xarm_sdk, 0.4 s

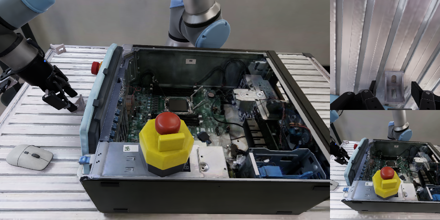R 360 318 33, -41 -10 -91, 25 -97 0, 62. Camera 111 772 480, -5 -69 -73, -100 3 5
arm.set_servo_cartesian([360.5, 317.8, 32.7, -179.9, 24.9, 14.6])
arm.set_gripper_position(604)

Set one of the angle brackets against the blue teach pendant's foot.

arm.set_servo_cartesian([353.5, 314.9, 19.5, -179.9, 25.1, 14.4])
arm.set_gripper_position(559)
